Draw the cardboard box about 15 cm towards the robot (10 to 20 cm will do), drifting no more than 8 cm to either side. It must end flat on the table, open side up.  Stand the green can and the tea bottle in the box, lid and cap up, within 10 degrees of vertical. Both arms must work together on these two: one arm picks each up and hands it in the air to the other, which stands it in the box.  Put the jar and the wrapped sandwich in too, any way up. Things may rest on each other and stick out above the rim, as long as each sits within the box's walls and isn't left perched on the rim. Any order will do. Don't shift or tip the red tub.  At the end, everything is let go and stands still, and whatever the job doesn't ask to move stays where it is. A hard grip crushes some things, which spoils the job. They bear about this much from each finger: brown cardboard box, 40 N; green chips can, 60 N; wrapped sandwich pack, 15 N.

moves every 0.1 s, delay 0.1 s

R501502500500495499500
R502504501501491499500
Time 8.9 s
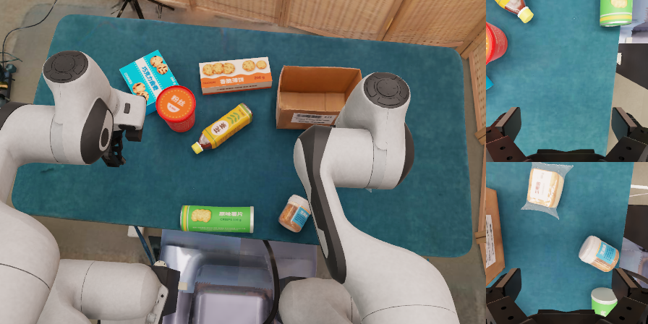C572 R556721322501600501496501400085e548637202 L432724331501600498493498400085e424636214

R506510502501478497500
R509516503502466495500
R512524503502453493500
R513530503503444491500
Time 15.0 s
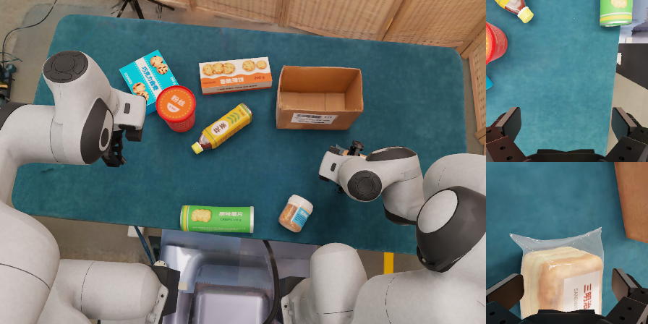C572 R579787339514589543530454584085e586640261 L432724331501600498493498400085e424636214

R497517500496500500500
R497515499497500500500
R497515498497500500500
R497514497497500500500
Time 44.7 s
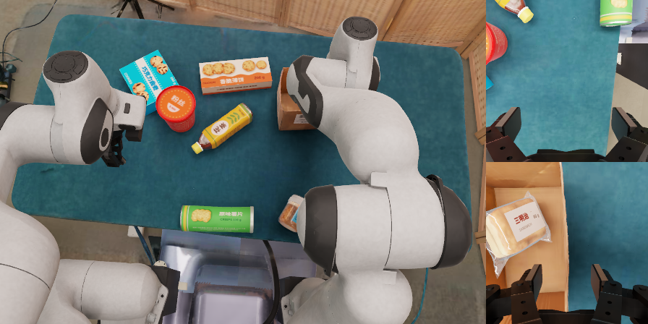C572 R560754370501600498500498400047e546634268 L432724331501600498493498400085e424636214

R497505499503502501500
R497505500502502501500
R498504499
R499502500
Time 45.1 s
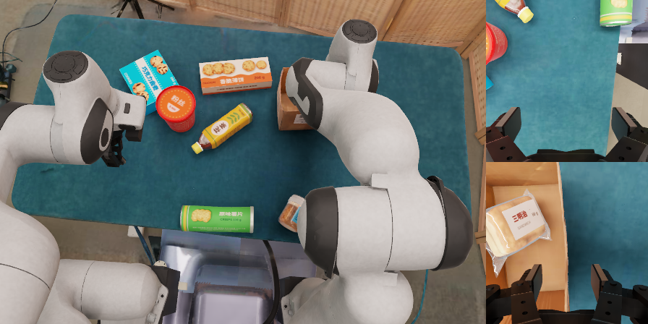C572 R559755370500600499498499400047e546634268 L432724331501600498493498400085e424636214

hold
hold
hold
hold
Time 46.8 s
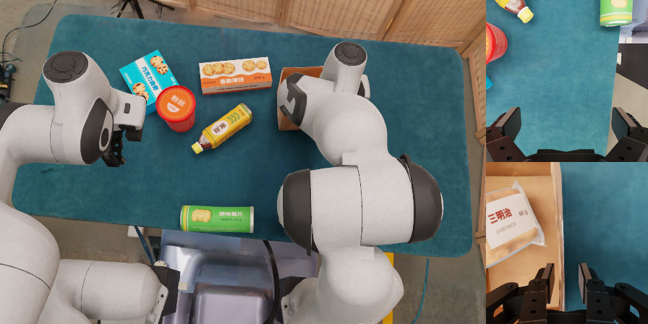C572 R559771369500600501503501400015e540638276 L432724331501600498493498400085e424636214

R502503504499498500485
R500503498499499500494
R499503493
R497503481
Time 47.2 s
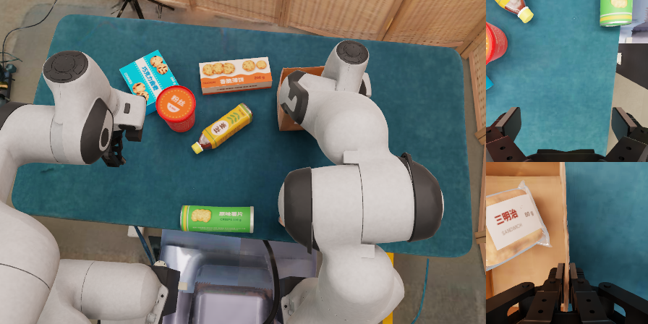C572 R559771370500600501505501400004e540638277 L432724331501600498493498400085e424636214

R496504469
R493504452
R491504436
R488504423
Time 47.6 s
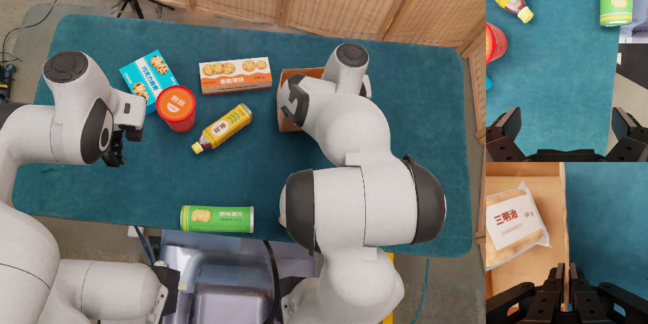C572 R559771367501600502506502400004e542637273 L432724331501600498493498400085e424636214

R486504416
R484504418
R483504423498501502496
R483504436499501503496
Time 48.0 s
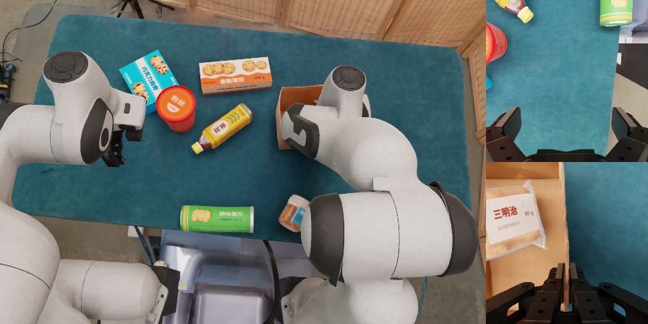C572 R558771353503600501506501400004e548633265 L432724331501600498493498400085e424636214

R484504449499502503496
R487503462500502503496
R489503472
R492503479
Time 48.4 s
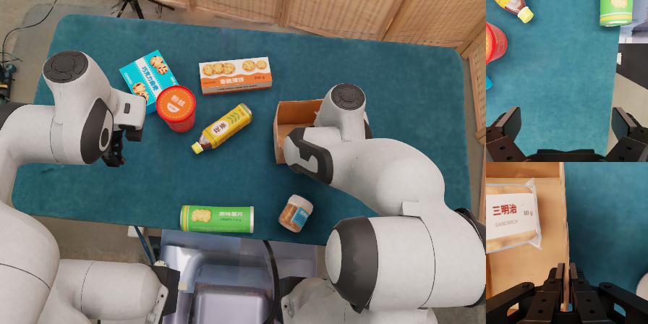C572 R556771343501600500506500400004e554630257 L432724331501600498493498400085e424636214

R493503482
R493503483
R493503484
R494503484
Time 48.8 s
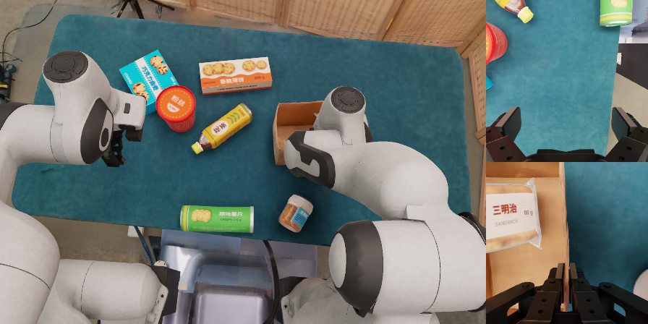C572 R555771342501600501505501400004e555630255 L432724331501600498493498400085e424636214

R494503487
R495503490
R495503493
R496503495
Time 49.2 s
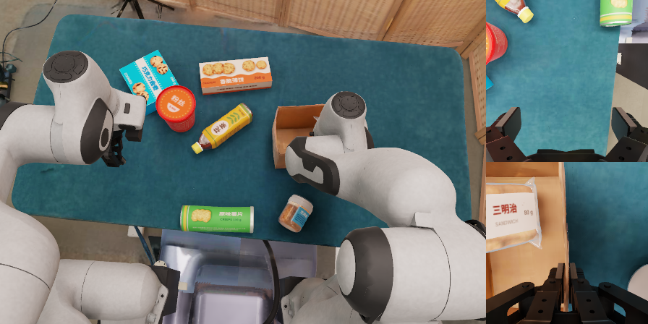C572 R555771339500600501505501400004e557630253 L432724331501600498493498400085e424636214

R496503496
R497503497
R497503497
R498503498
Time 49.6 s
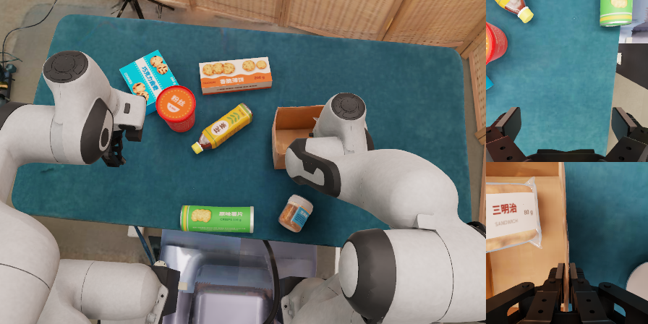C572 R554771339500600501504501400004e558630253 L432724331501600498493498400085e424636214

R498503498
R498503498499499500530
R498502498499499500530
R498502498499499499528
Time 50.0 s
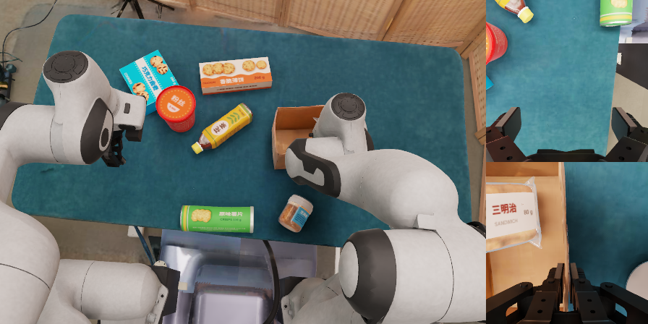C572 R553772337500600500505500400015e558630253 L432724331501600498493498400085e424636214

R501499504500500499519
R504489509501500499510
R505481511
R504464509501499500500
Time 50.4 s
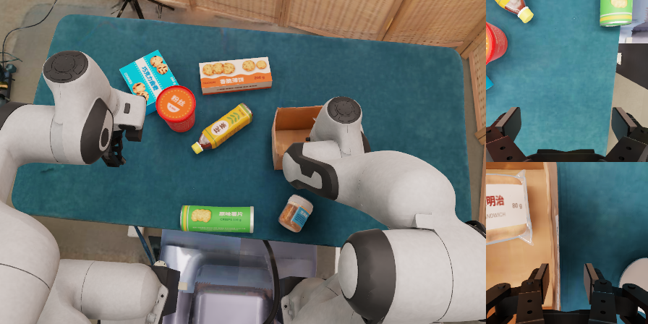C572 R553772336500600499505499400034e558630252 L432724331501600498493498400085e424636214

R504448505500498501500
R501445495499491504500
R499447487498484507500
R495465473496472511540
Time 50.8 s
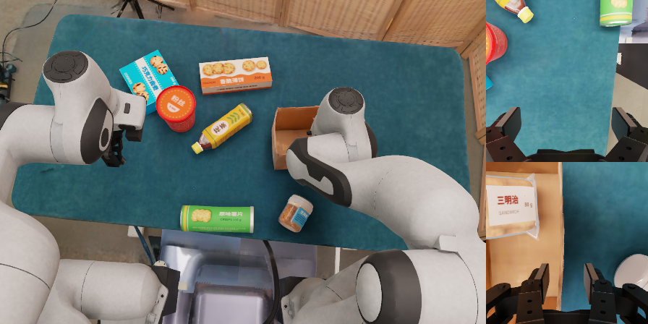C572 R552762336499600498511498401034e565630244 L432724331501600498493498400085e424636214

R493483462493462513540
R491499453492454516540e531509473
R488509447491450517539e527509483
R485512448491450518530
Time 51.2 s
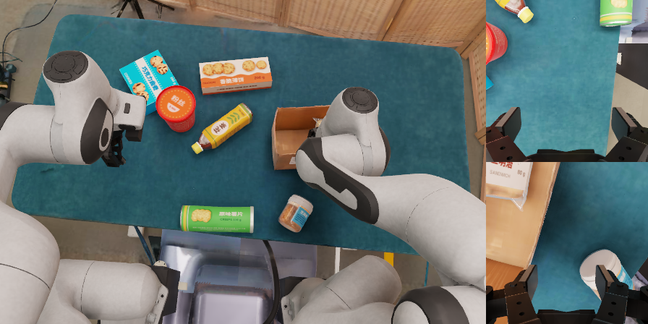C572 R550759326491599490543494410060e573632235 L432724331501600498493498400085e424636214

R483512450490452519521
R485507462492462517512
R488503473494471514500
R492498486497482510500
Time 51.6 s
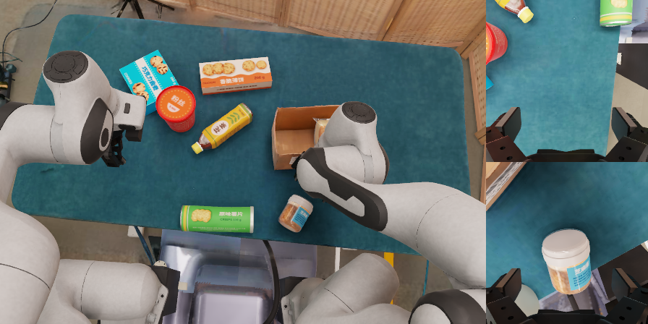C572 R546765311486595474580496440085e578633235 L432724331501600498493498400085e424636214

R494495494498489507500
R496493499499494506500
R497492501499497505500
R498492501499498505500
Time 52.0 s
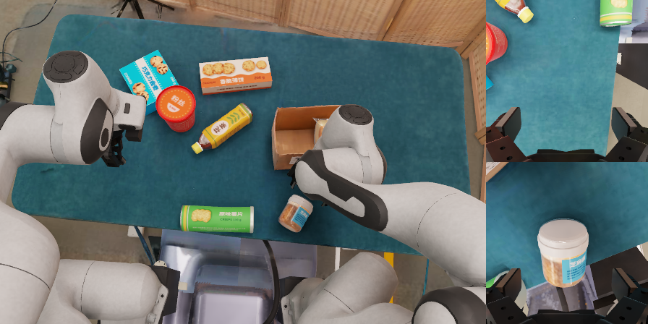C572 R545766309485595472584497446085e579634235 L432724331501600498493498400085e424636214

R498492501499498504500
R499493502500499504500
R501494503
R502496503
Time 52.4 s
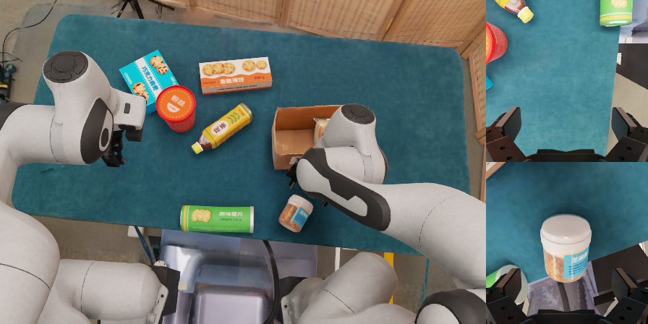C572 R544764309482594471585500448085e580634234 L432724331501600498493498400085e424636214

R502498502
R502500501
R502501500
R502501499
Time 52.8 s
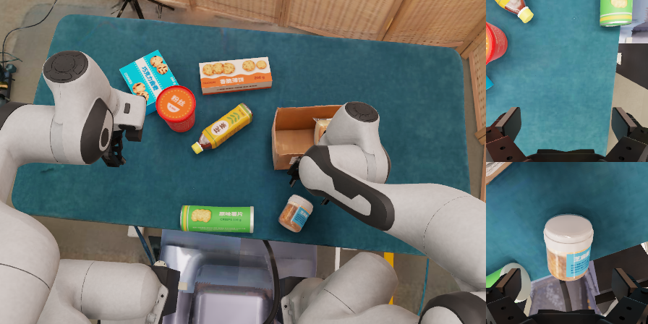C572 R544764310481594471585501447085e581634234 L432724331501600498493498400085e424636214

R502501499
R501501500
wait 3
R499506498500499498500
R498511497499499496500
R494525492499499493500
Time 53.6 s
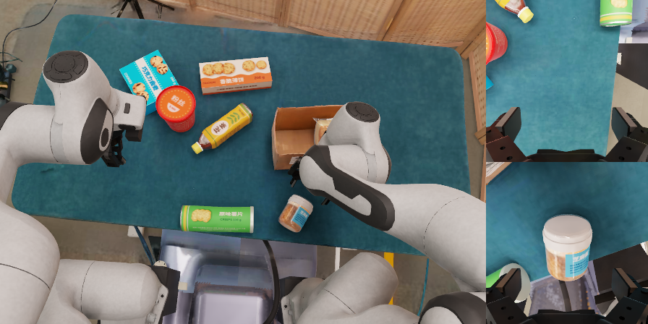C572 R545764309481594471585501448085e580634234 L432724331501600498493498400085e424636214

R491538489498499490500
R487549486499500488500
R487555485498500486500
R491555486499501487500
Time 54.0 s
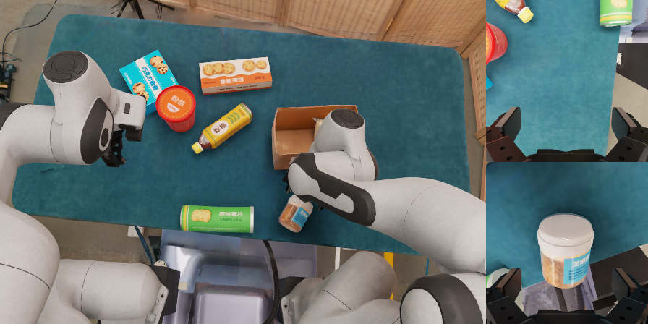C572 R542771306487594469586495450085e574632241 L432724331501600498493498400085e424636214

R496552488499501489500
R502547491500501491500
R506542493501500494500
R509533497502500495500
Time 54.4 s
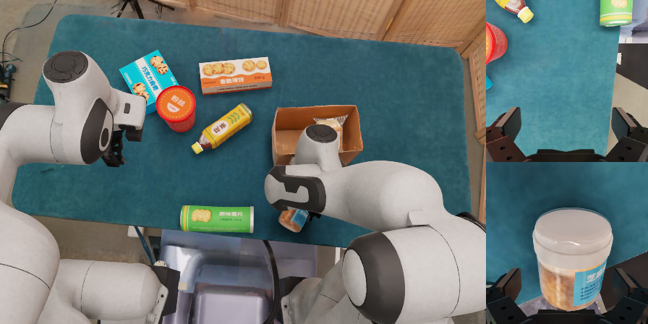C572 R537785301493594466585488449085e557630255 L432724331501600498493498400085e424636214

R510526499503499495500
R510517501503499496500
R506510502503499497500
R504505503502499498500
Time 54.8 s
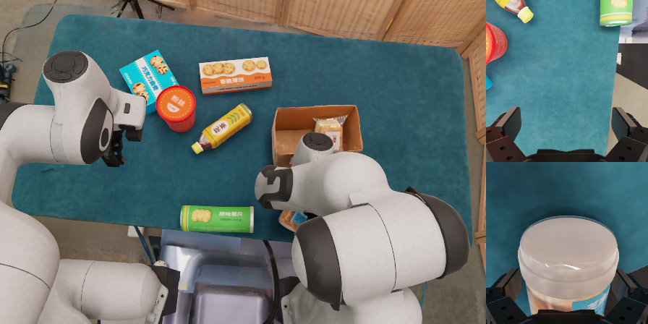C572 R539792299496594466585485449085e543632262 L432724331501600498493498400085e424636214

R502503504
R501501505502500499460
R501500505502500499460
R501500505502500498460
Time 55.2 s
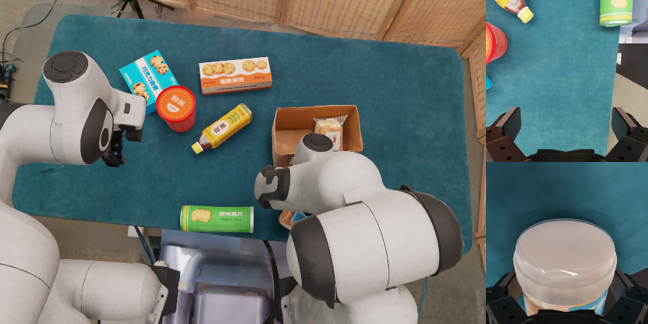C572 R539792300496594466585486449072e542632262 L432724331501600498493498400085e424636214

R501500504502500498460
R501486505502500498460
R502472506502500498460
R503449511502501500460 L504503497
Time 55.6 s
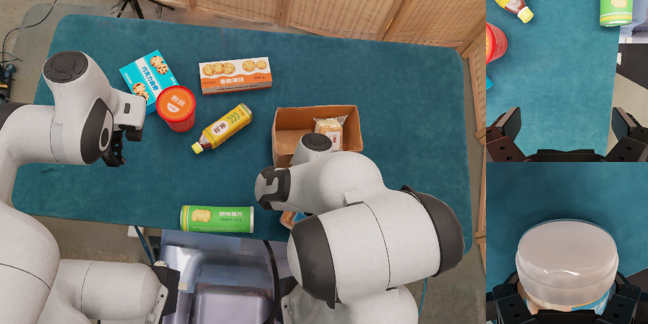C572 R541791300499594467585483451069e545632261 L432724331501600498493498400085e424636214

R499430515501503504490 L509506495
R499415522502505507490e612507420 L522516487500500501500
R501408527504506507490 L535523481501499502500
R507412531504508504490 L550533473502499502500
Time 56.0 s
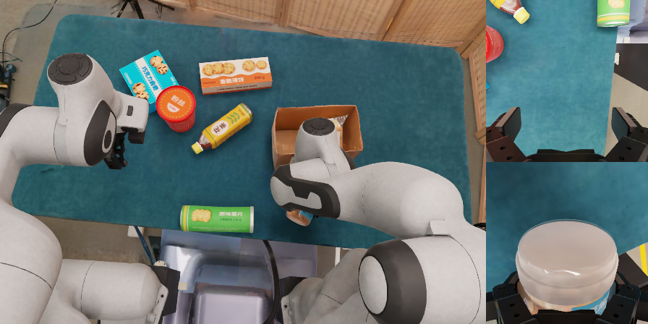C572 R543776303501593464586481453069e566631249 L434726329500600496493496400085e424636214

R513420532503511500490 L559539468503498502500
R521440539499519497490 L562542464504498502500
R528457545495527493490 L562544462505498502500
R533476554491537492490 L561544463505498502500
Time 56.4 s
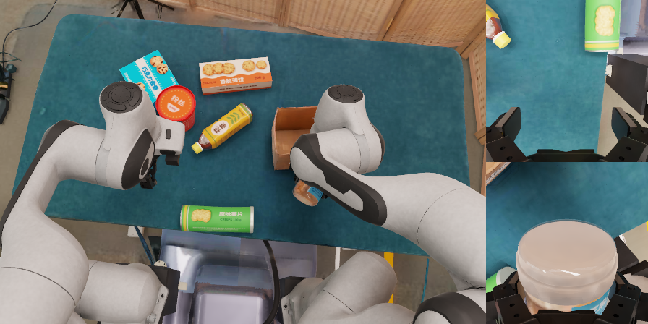C572 R547753315492594466579485440069e577633238 L453739318496600495494495400085e423637212

R537489561488544490490 L560543463505497502500
R540498567485547488490 L560543464504497502500
R542502571484548485490 L561544466504497502500
R540503569484544484490 L558542469503498502500
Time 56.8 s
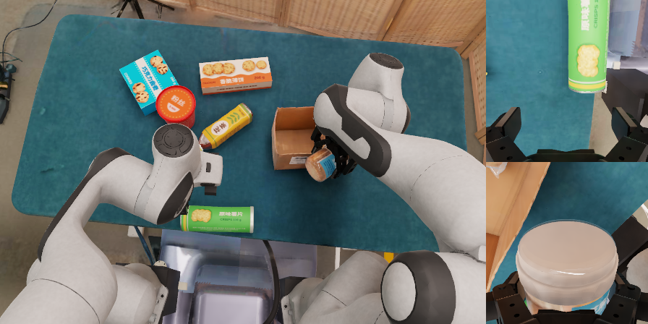C572 R556750330475589463544476414069e564632251 L470751306493600499495499400085e422637213

R538503565484539483490 L554540472
R532504551486529485490e429530576 L543531479
R526504537489522488490e455528558 L533523485
R518501522492514492490 L523513493
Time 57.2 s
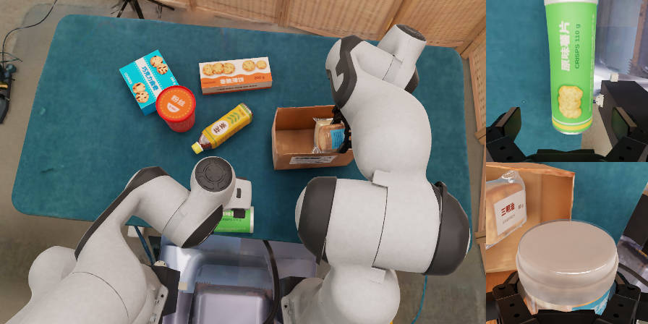C572 R565752345472588462512463408069e544635271 L481761298490599501495500400085e425634219

R511496511494509495490 L517505497
R507492506496506497490 L513501500
R505490504497505498490 L511499500
R504489503498504499490 L511499500
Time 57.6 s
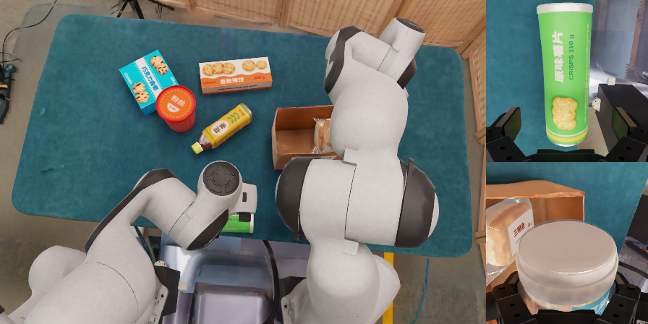C572 R566753348473587460507460409069e539639278 L483763297490600500496499400085e427633223

R504490502498504499490 L510499500
R504492502499503499490 L509499500
R503495501 L506500499
R502498499 L504501499
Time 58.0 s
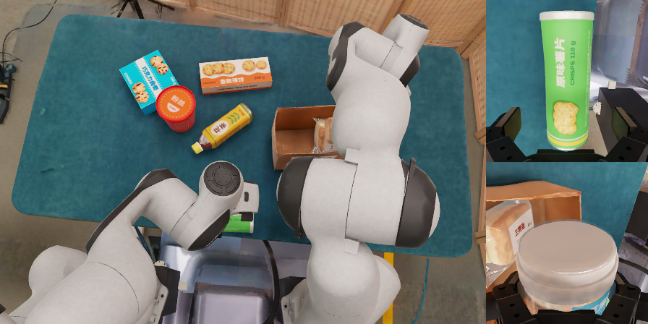C572 R567751348472587460504459409069e539639279 L485762298492600500497500400085e427633223

R500499498
R500500498
hold
hold
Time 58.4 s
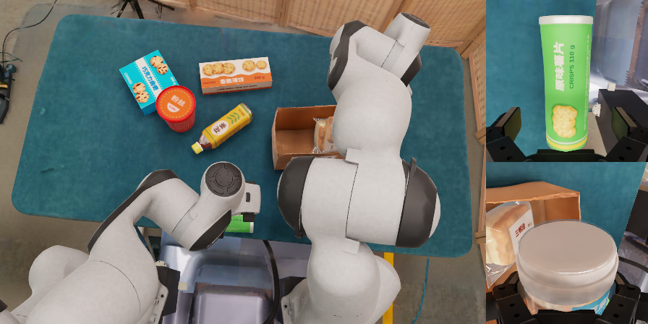C572 R567751348472587460503459409069e540639279 L485763297492600500497500400085e427633223

hold
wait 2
R500504499 L499504501500499501500
R500508500500499501490 L498509501
R501517500500498502490 L497524501
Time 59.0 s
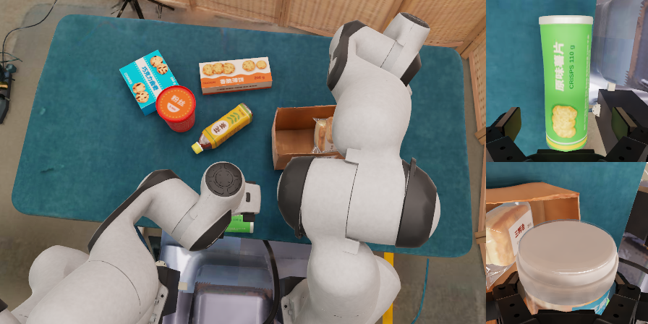C572 R567751348472587459503459409069e539639279 L486763297492600500497500400085e428632224

R502526501500497503490 L494537501
R504532502500497504490 L491548501
R504535503501498504490 L488555500
R504534504502499503490 L489554500
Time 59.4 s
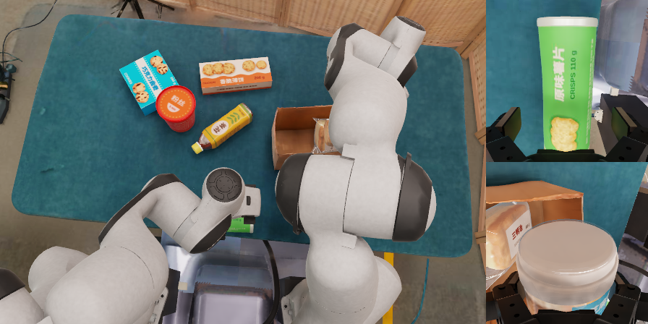C572 R567755347472586457506457410069e539641281 L486771297493600502498501400085e432631232

R504531506503499502490 L491552500
R503525506503499502490 L494546499
R502520505503499502490 L495541499
R502514505503500502490 L497532498
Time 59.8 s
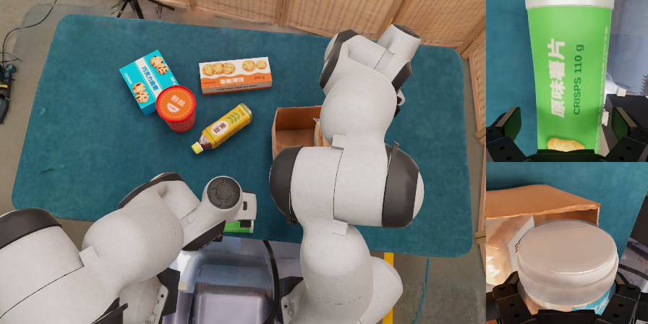C572 R567762347472585456507456411069e537644285 L483786298490599503497503400085e441630253

R503511506504500502490 L499524498497499499500
R503509506504500502490 L502515499497499499500
R503508506504500502490 L502508501
R502508505504500502490 L501503504
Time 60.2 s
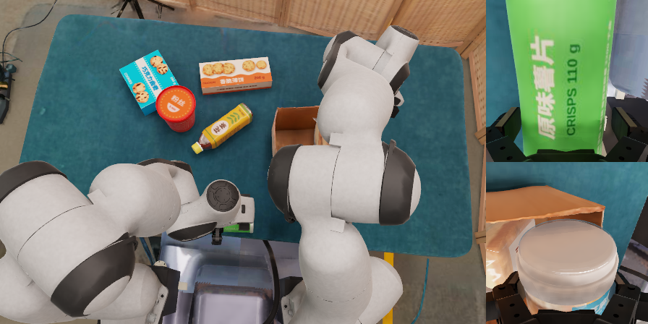C572 R567763347472585456507456411069e536645286 L483792296491600500498500400085e441632266

R502508505504500502490 L498501505
R502507503503500502490 L496499505501501500460
R502506501 L495498505501501500460
R501504500 L496496504501501500460
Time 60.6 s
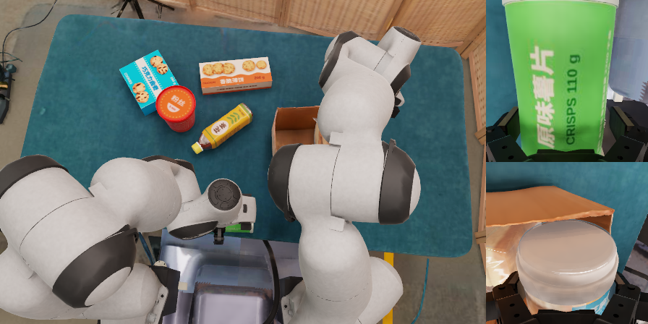C572 R568764349471586458508459409069e536645287 L484792296492600500499500400077e441632268

L495495503500501501460
L495493503500501501460
L495492503500502501460
L493492503501502502460
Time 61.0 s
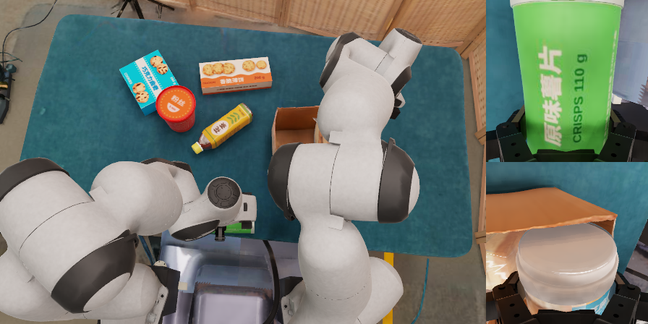C572 R568765348470586459508459409069e536645287 L485791296493600498500498400064e442632266

L491493504502503502460
L489495503502503503490
L489496502502502503490
L489496502502502503490
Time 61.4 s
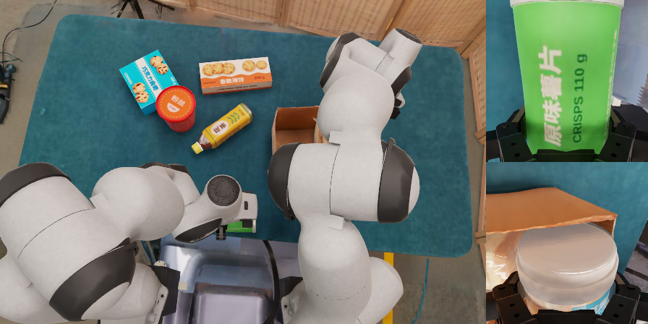C572 R568765348470586459508459409069e536645287 L485790297494600498499498400064e442631264

L489496502502502503490
L490497502502502503490
L492497502502502503490
L496498501
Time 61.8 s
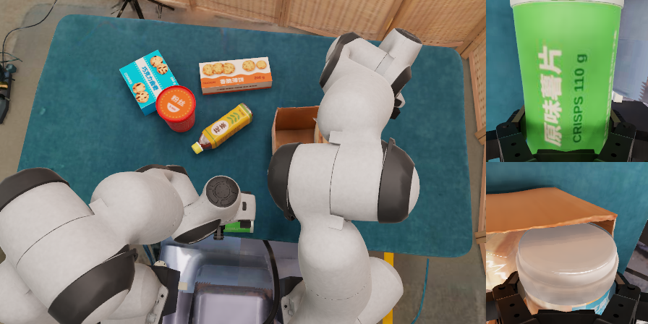C572 R568765348470586459508459409069e536645287 L483790297492600500498500400064e442631262

L498499501
hold
hold
L501501499
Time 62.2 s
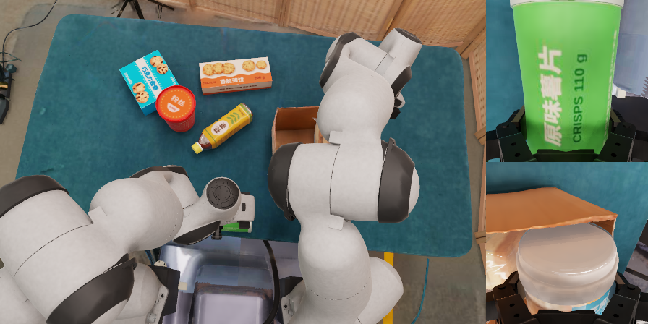C572 R568765348470586459508459409069e536645287 L482789298491600501497501400064e442631260

L501502499
L501502499
L501501499
L501501499
L501501499
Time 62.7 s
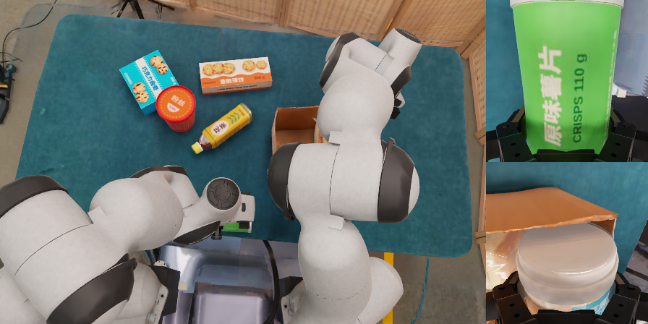C572 R568765349470586459508459409069e536645287 L482789298490600501497501400064e442631260

L501501499
L501501499
L501501499
L501501500
hold
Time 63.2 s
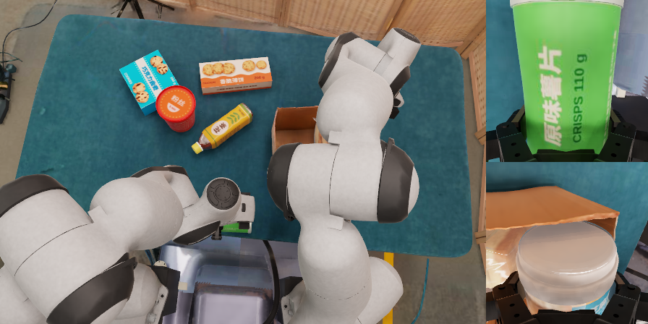C572 R568765349470586459508459409069e536645287 L482789297490600501497500400064e442631260

hold
L502500501
L502500501
L502500501
R501499499500500500514 L502495501
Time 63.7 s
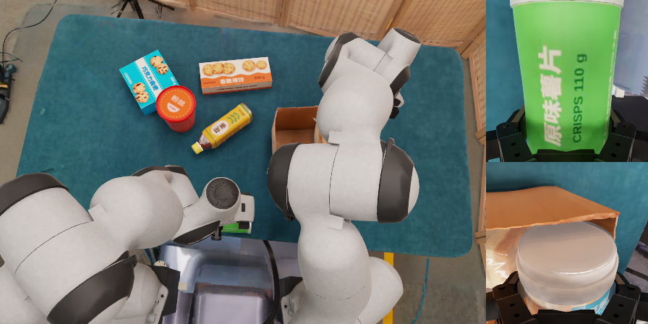C572 R568765349470586459508459409069e536645287 L482789297490600500497500400064e442631261

R501499500500500500511 L502490502
R501499500500500500511 L502476501
R501499499499500500505 L501463501
R503494501 L501446504503502499490
